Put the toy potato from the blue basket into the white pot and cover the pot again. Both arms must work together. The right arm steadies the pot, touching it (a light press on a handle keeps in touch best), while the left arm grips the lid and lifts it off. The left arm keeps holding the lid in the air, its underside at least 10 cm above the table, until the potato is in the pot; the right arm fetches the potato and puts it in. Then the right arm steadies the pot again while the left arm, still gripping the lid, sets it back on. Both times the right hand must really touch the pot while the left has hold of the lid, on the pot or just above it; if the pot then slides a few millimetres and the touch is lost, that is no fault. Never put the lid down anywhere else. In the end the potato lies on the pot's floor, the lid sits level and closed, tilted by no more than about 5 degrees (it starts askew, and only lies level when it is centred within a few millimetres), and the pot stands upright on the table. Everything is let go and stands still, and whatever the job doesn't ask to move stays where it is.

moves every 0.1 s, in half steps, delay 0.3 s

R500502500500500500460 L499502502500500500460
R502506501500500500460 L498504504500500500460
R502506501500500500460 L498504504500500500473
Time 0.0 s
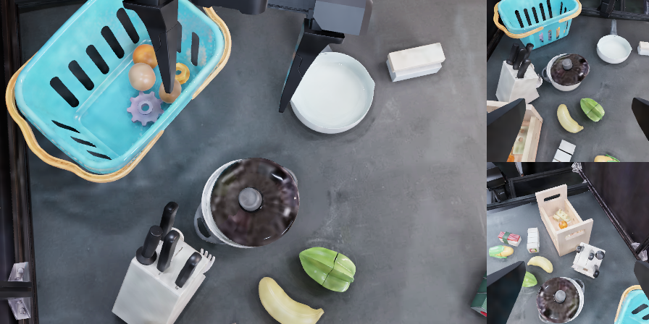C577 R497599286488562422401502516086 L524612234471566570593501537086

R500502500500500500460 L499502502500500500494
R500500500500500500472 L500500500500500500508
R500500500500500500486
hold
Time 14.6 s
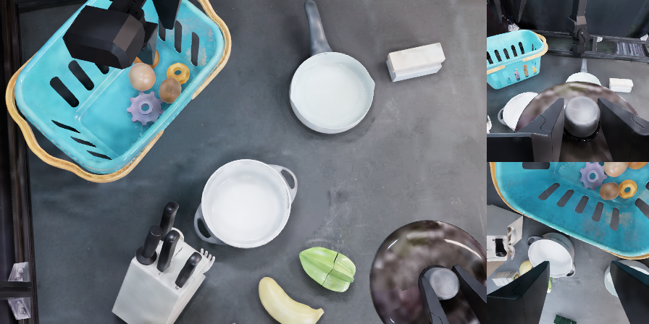C577 R478635313512596473537521591048 L543615254469542585594500534024

R503624533546520486500
R505576525529512493500
R502530513513504498500
R501504503
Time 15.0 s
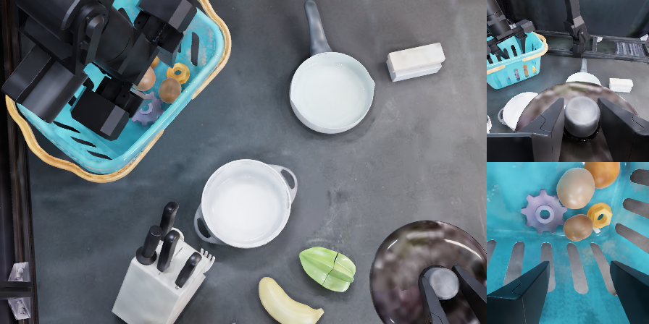C577 R475670317525596511554476581048 L543615254469542585594500534024

hold
hold
hold
R500504500
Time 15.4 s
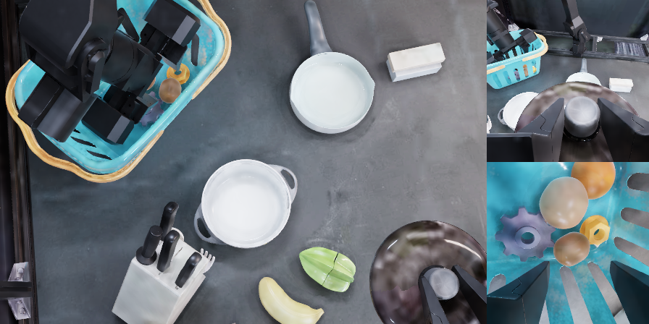C577 R475674319527595516556471578048 L543615254469542585594500534024

R499508502
R499506502
R502506501
R502508501
R500508500
R500508500
R502508501
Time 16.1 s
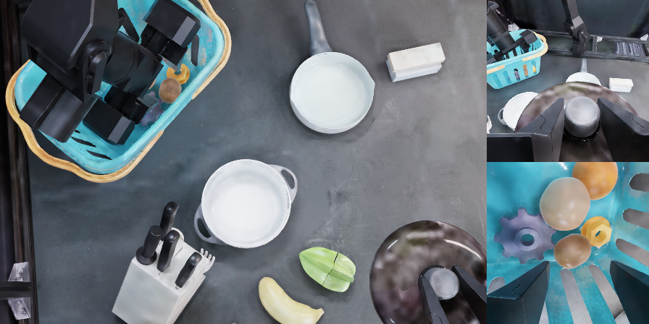C577 R475675319526595516556472578048 L543615254469542585594500534024

R502506501
R502506501
R499508502503500499500
R499508502
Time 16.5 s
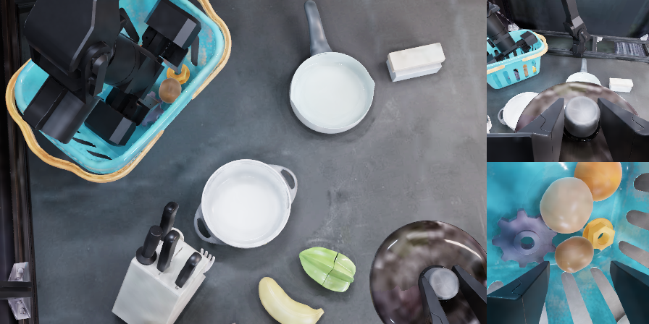C577 R475676319526595516556472578048 L543615254469542585594500534024

R500506500
R500506500
R500506500
R500508500
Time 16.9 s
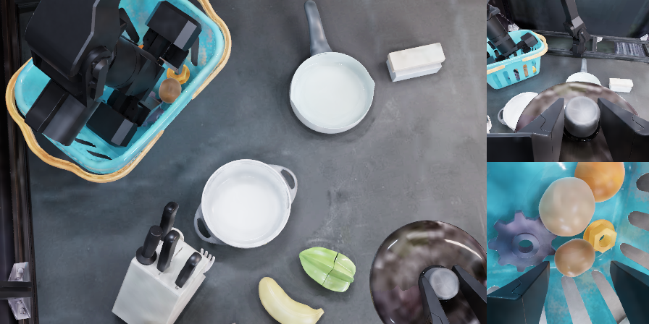C577 R475677319527595517555470578048 L543615254469542585594500534024

R502508501
R502508501
R500506500
R500506500
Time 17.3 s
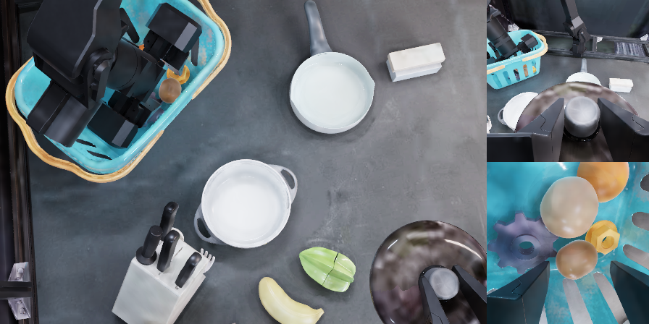C577 R475679319527595517555471578048 L543615254469542585594500534024

R500504500
R500504500
R500504500
R500506500
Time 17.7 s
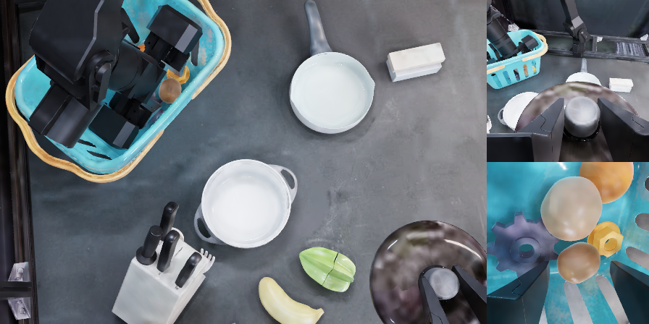C577 R476680319527595517555471578048 L543615254469542585594500534024

R500504500
R500504500
R500500500
hold
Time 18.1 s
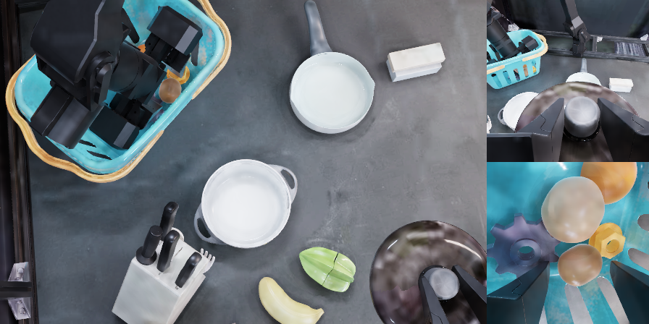C577 R476680319527595517555471578048 L543615254469542585594500534024

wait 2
R500502500500500500495
R500502500500500500495
R500502500500500500492
R500500500500500500492
R500500500500500500495
R500500500500500500492
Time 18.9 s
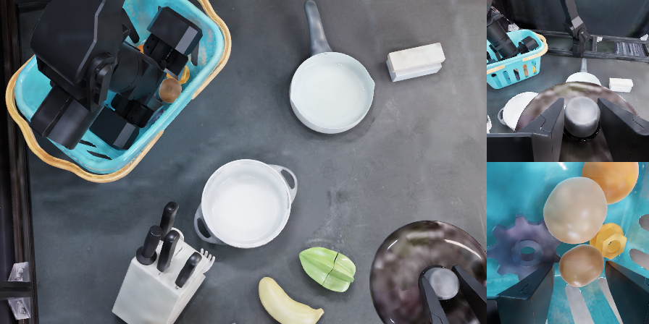C577 R475681319527595517555470578040 L543615254469542585594500534024

R500502500500500500495
R500500500500500500495
R500484500499500502492
R500470500499500502495
